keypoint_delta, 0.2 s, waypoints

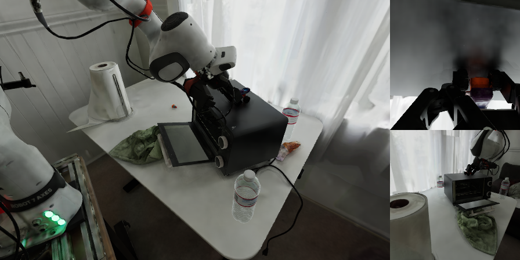R 121 344 597, 51 81 28, -48 0 87, 53. Camera 566, -4 62 78, 100 6 0

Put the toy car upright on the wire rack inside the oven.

R500500500481500536520500465
